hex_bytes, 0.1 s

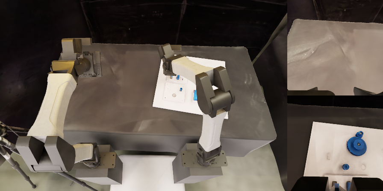R 146 769 589, 23 75 62, 97 -15 -18, 7. L -241 609 476, -1 69 72, 100 0 2, 73. Camera 821, -1 86 51, 100 1 0

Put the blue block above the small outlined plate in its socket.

7FA800801800800800FFF800800800800800800030
